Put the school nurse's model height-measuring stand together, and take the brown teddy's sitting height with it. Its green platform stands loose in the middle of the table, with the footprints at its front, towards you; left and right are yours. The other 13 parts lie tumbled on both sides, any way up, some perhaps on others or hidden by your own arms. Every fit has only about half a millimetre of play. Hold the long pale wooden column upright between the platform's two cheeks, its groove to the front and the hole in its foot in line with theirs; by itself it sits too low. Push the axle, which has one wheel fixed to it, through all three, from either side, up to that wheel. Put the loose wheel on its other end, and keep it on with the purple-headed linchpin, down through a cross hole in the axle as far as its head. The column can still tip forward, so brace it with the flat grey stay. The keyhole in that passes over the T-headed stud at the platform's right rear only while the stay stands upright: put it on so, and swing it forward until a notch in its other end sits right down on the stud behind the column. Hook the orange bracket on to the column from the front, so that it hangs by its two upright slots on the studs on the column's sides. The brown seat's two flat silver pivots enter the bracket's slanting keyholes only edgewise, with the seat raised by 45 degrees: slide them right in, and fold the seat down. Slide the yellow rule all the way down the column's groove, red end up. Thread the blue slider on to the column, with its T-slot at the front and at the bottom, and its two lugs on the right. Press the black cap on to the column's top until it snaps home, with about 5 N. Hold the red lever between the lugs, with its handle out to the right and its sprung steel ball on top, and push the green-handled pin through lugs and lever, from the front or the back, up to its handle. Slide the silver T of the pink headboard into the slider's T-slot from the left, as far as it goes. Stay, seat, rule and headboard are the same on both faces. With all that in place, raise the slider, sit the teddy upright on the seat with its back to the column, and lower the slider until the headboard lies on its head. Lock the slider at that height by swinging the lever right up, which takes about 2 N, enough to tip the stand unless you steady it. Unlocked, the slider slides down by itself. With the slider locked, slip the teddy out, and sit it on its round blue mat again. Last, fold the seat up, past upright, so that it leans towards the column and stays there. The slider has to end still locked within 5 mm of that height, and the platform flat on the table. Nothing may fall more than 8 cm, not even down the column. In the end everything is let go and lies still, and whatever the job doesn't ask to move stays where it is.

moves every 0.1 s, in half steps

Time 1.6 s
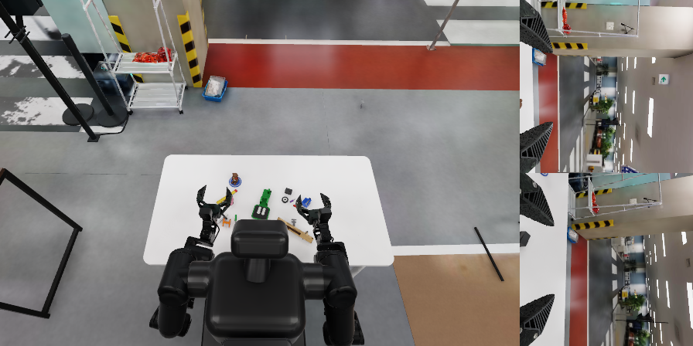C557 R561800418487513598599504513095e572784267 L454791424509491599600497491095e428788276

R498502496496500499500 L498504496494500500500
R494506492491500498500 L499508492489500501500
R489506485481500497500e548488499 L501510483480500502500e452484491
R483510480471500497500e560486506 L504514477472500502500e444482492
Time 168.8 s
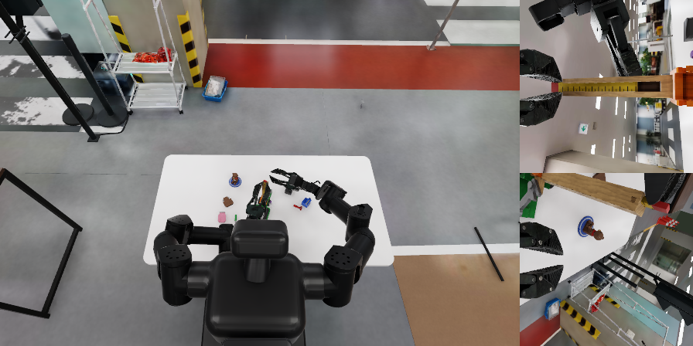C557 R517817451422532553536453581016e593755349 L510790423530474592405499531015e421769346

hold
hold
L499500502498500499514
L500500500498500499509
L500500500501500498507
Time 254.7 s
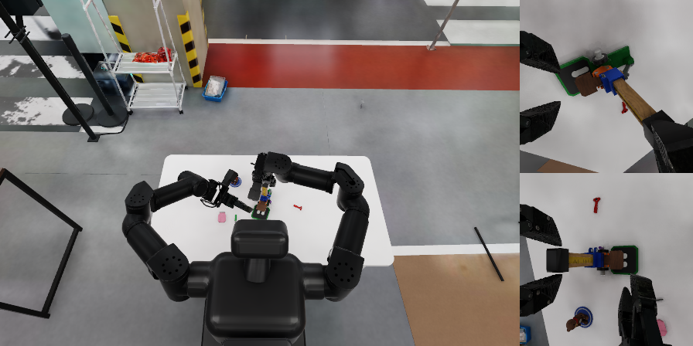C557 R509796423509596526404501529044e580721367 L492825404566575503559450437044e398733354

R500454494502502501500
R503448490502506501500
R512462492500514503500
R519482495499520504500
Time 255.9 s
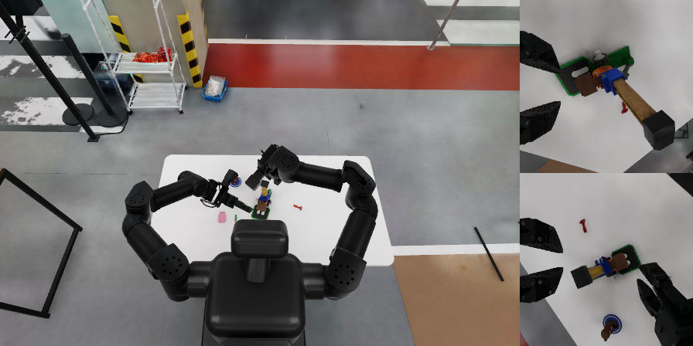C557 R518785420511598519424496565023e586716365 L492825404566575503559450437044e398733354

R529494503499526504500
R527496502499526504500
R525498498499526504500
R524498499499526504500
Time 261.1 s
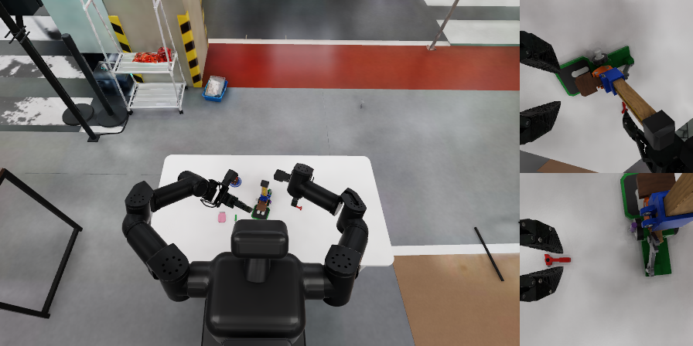C557 R550839419500600500542500591022e586748357 L492825404566575503559450437044e398733354

R500520500
R498520499
R496516499
R494514500
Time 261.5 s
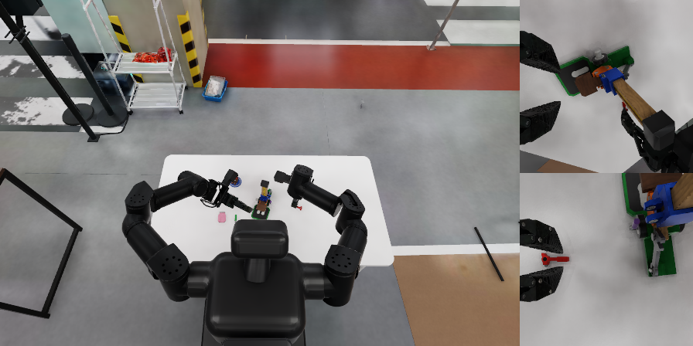C557 R550843419500600500542500591022e585749357 L492825404566575503559450437044e398733354

R496516499
R496512502
R497510500
R496510502
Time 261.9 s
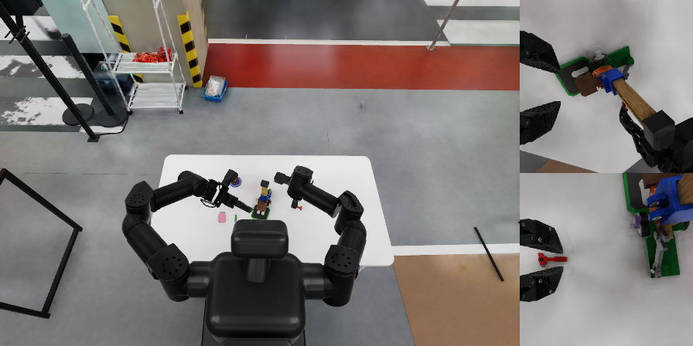C557 R551845419500600500542500591022e584751356 L492825404566575503559450437044e398733354

R494510500
R496510502
R494506500
R496502499
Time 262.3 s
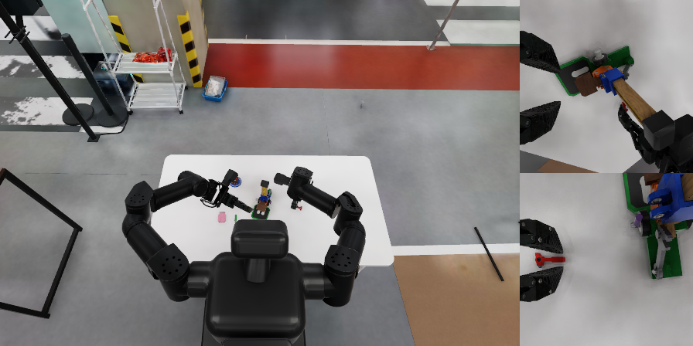C557 R550847419500600500542500591022e583751356 L492825404566575503559450437044e398733354

R494500500500502500478
R494500500500502500478
R496500502500500503485
R497500500500500503493
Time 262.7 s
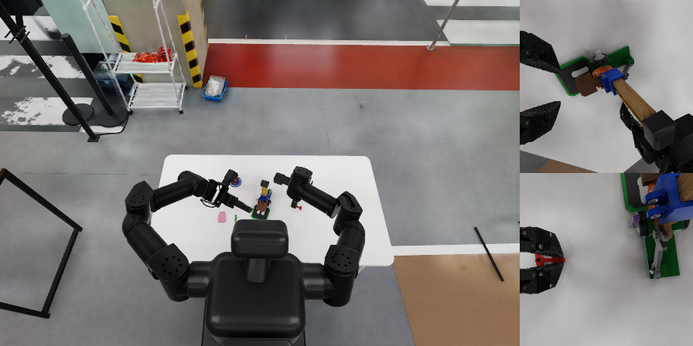C557 R550846419500600500542500591008e583751356 L492825404566575503559450437044e398733354

R501502498500500500493
R498502499500500500493
hold
hold
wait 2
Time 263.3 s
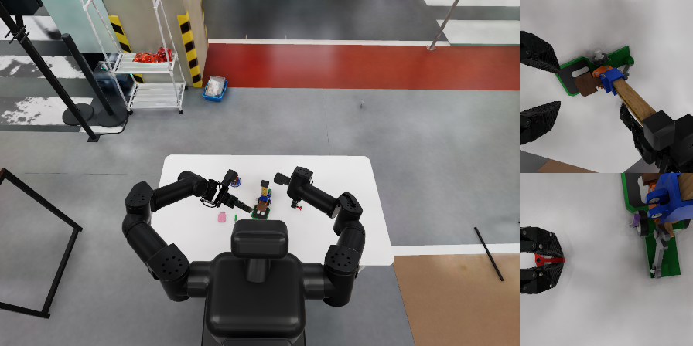C557 R550847419500600500542500591008e584751356 L492825404566575503559450437044e398733354

R501486498 L492506504503502503476
R503474500 L485510506506504505476
R503454503499504502492 L468524510515510510481
R500442503497508503492 L457534511523514516493
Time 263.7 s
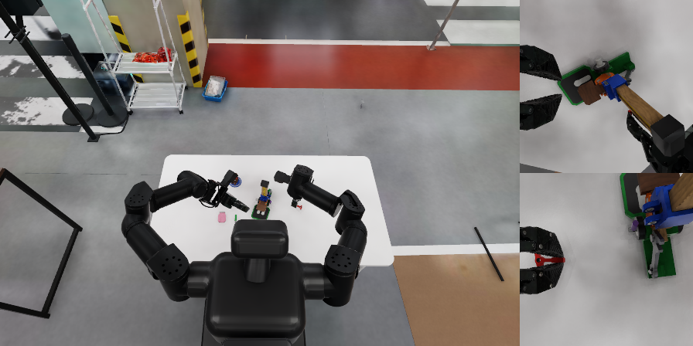C557 R550841418499600498544502590008e585750357 L488829406562578506558459430021e397733353

R487452500495516512492 L453536510524516518500
R480468496493524518492 L453532513526518519500
R480480493490530521492 L453530515526518519500
R478482495488532521492 L459526515526520516500
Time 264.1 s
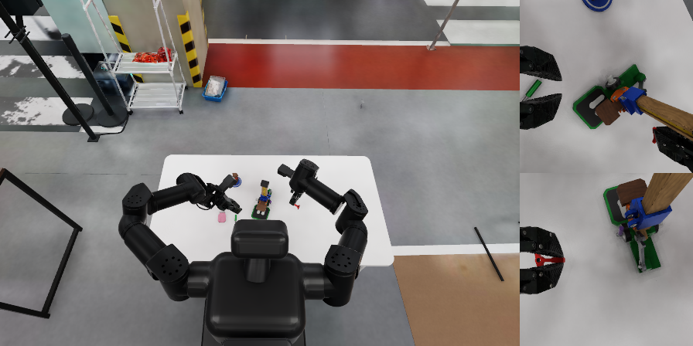C557 R546835417487599494557513581008e585749357 L478835409552584514552482417021e395732352

R475480495489532522492 L460522516526520516500
R474478494489532522492 L460518516526520516500
R474480494489532522492 L463512519526522516500
R473480495489532522492 L466510519526522516500
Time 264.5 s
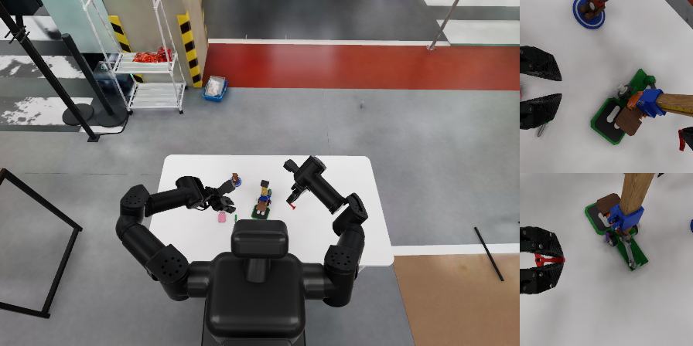C557 R541832415472596491569527567008e584752356 L471838413545586522541502409021e393731351

R474480494489532522492 L470506517526522516500e489504488
R474478494489532522492 L473504517526522516500e488504487
R486472501489534519492 L478502513524522515500
R491472505489536519492 L481498513524522515500
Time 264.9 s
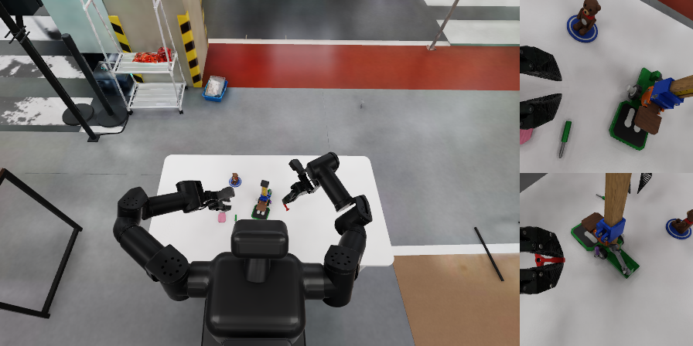C557 R534828413454588491577545545008e587750355 L465839418539586533522527406021e391731349

R489476501490534521492 L483494514524522515500
R488480498489532522492 L488492514524522515500
R487482494488532521492 L491488511525522513500
R484482494488532521492 L494486510525524513500
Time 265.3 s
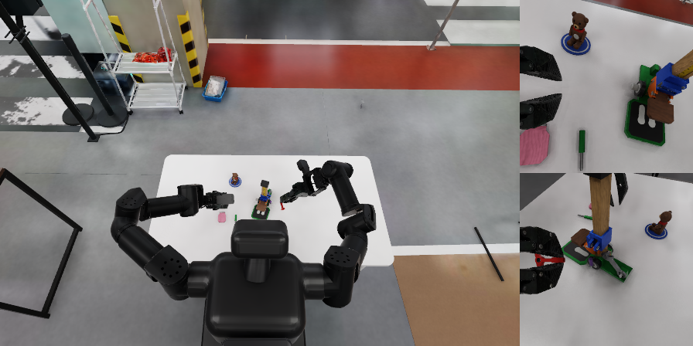C557 R530824412440580497577559524008e590754351 L462837422536583543502546411021e390729348

R484482494488534521492 L494486508524524515500
R481482495489534522492 L499482507524524515500
R477482494488532524492e532532449 L502480504522524514500
R478484492488530524492e543524445 L502480504524524515500
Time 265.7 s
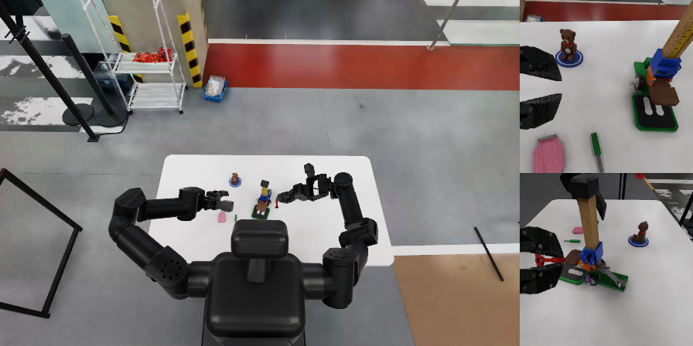C557 R524818412427568506568573501008e593762342 L462833424536578552481560422021e389727347

R492496485487528515492 L504478501525524513500
R486492483487530518492 L508478496524526512500
R480484486489530519492 L512478495522524514500
R482486487489530519492 L516476493524524515500
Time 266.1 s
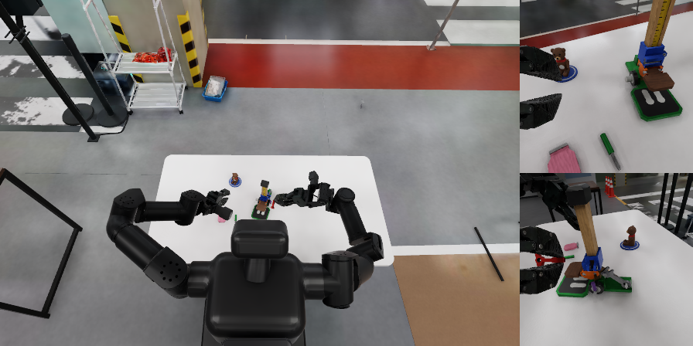C557 R520816409421559517556580480008e598769329 L464828425538571559462570440021e388725346

R481484489489530519492 L520472488524526515500e494498492
R481484489489530519492 L517474489522524514500e491498489
R478480489490530521492 L517476486524522512500
R476480488489530522492 L520474483524524512500
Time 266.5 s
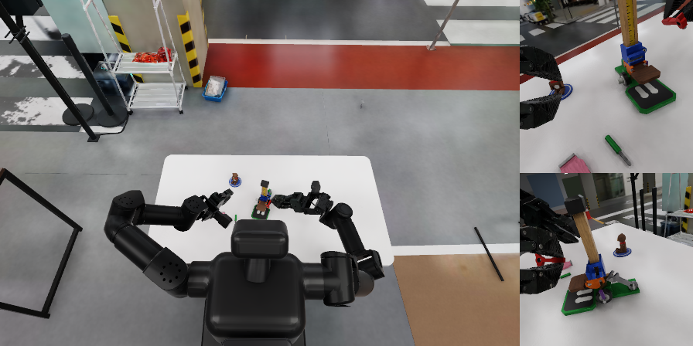C557 R516813408419551529540584465008e598776316 L468822423542565564447574459021e387724345

R476480488489530522492 L521474478522526514500
R476480488489530522492 L521472478524524515500
R475476489489530522492 L522472474525524513500
R475476489491532524492 L524474471524524512500
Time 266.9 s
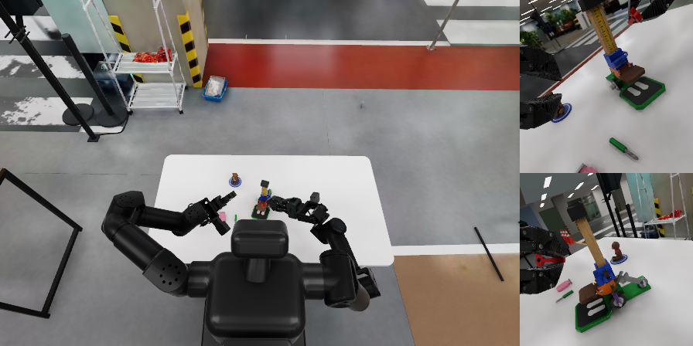C557 R511809406421541545515585450008e591782299 L473815419548556567433573487021e387721345

R475476489492532522492 L523474470522524514500
R475478489489530522492e456516431 L527474468524524515500
R475476492489528522492e459510440 L525472467525524513500
R475478489490526521492 L524476462524522512500
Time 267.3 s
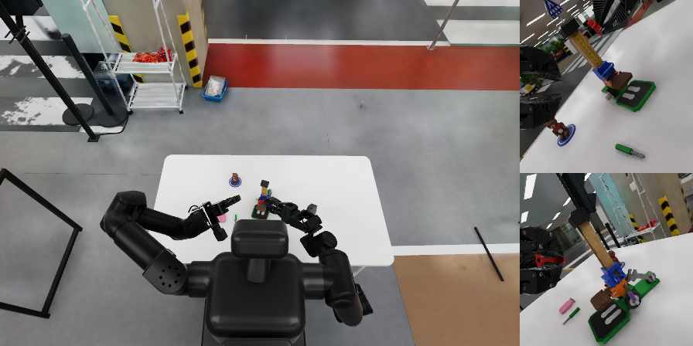C557 R507805405427534559491581442008e583786286 L479809413555548568426566513021e387719347

R479482490494520516492 L522476461525522513500
R485488493497514510492 L525476458525522513500
R493492499499506504492e515494494 L525476458525522513500e497502497
R494494500e532492509 L523476457525522513500e492504491
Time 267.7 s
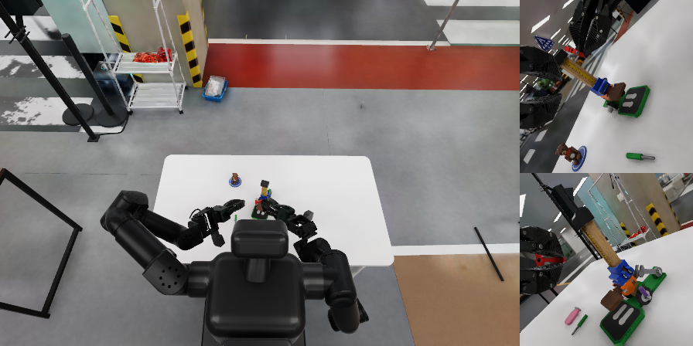C557 R505804404430530565480578441008e578786281 L484803406562541567425555535021e388718348

L519478456525520513500
R500496500 L522476456525520513500
R499494502 L513486472515512507500e487508484
R500494503 L511488478512510505500e481514476
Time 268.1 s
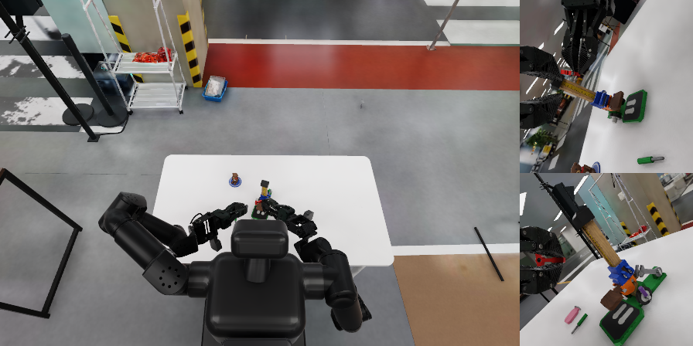C557 R505804404430531564481579441008e581785282 L488798397568535565427541555021e387719346

R500496503e519494508 L512486476516510506500
Re522494508 L512486476516510506500
L513496488509508505500
L516502500505504504500e500514497
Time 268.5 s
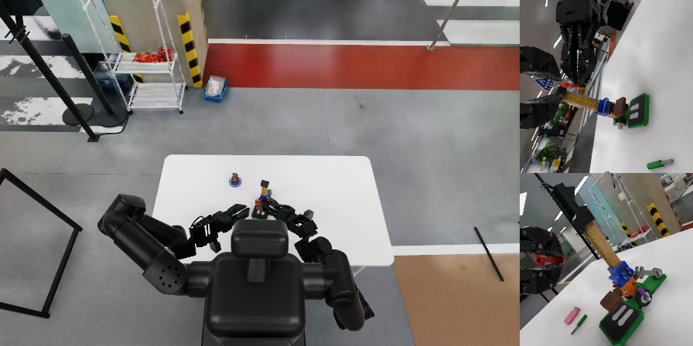C557 R505803404430531564481579442008e583785283 L491796394571532563429533563021e386720345

L516502506506504502500e500518497
L512500505
L510504506
L512504507
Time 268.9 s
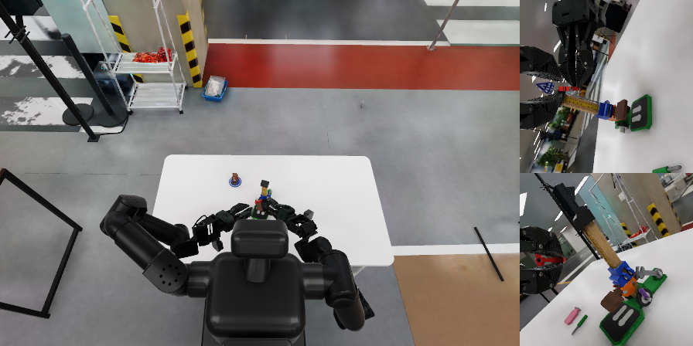C557 R505803404430531564481579442008e584785283 L494796395571531563430531564021e387722346

L509506511
L506504508
L502502504
Re510496503
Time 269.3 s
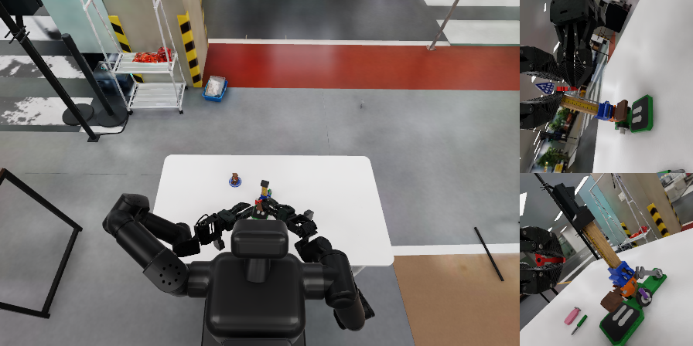C557 R505803404430530564481579442008e584785283 L495797396572531563430531564021e388723347

Re510496503
hold
hold
hold
L505504509
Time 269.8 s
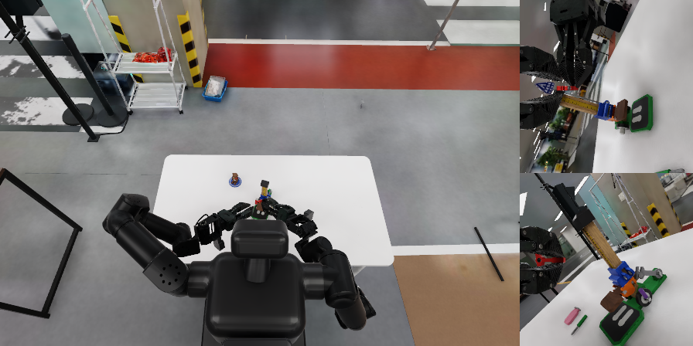C557 R505803404430531564481579442008e585784283 L495797396571531563430531564021e389723347

L511506515
L517504517
L516504516
L511502509
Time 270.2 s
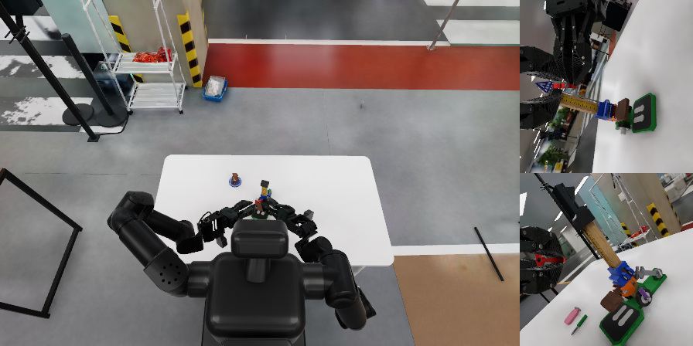C557 R505803404430531564481579442008e585784283 L498798399571531563430531564021e391724350

L509502505
L509504508
L511504509
L511504509
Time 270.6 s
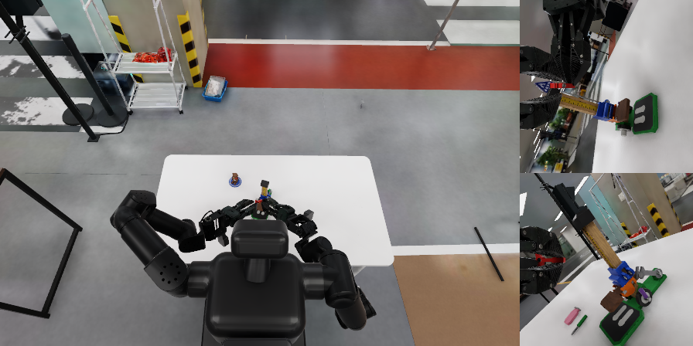C557 R505803404430531564481579442008e585784283 L500799401571531563430531564021e393724351

L511504509
L507502504
L504500498
hold
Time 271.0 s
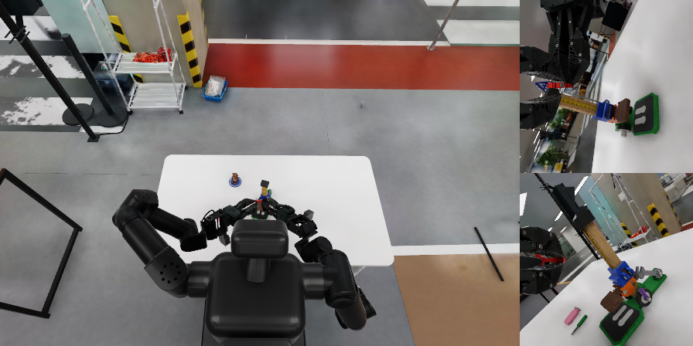C557 R505803404430531564481579442008e585784283 L500799402571531563430531564021e394725352

hold
L503500497
L503500497
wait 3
L501500498
L503500497
hold
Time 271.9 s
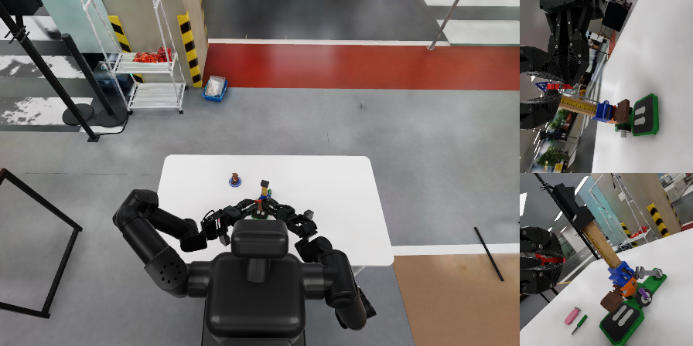C557 R505803404430531564481579442008e585784283 L501799402571531563430531564021e394725352

hold
L501498498500502500479
L501498498500502500479
L499500502500500500486
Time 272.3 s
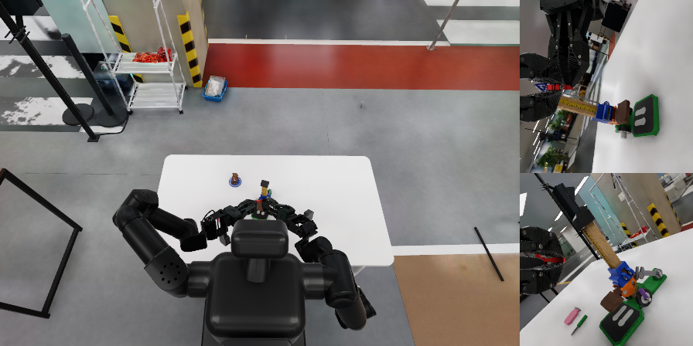C557 R505803404430530564481579442008e585784283 L501799401572531563430531564008e394725352

L500500500500500500492
L500500500500500500492
L500500500500500500492
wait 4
R500500500500500500514
R500500500500500500513
R500500500500500500511
